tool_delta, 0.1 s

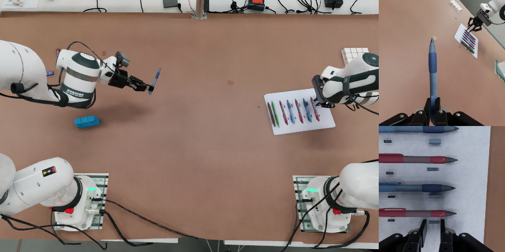R 640 1020 469, -1 100 -1, -13 0 99, 24. L -166 881 469, 82 57 -2, 40 -59 -70, 10. Camera 1038, 0 95 32, 100 0 0

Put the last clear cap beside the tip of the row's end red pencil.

R501500498500500500507 L500500500500500500490
